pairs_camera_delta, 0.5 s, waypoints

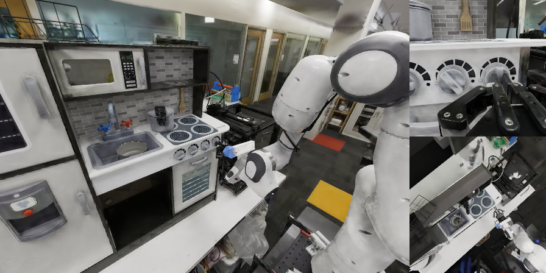R 70 39 862, -50 -49 71, 86 -20 47, 10. Camera 910, 5 -88 -48

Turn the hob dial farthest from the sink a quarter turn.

position x=-1 y=-1 z=-1 rotation rx=-29.5 ry=-29.5 rz=+42.3 grip=-10
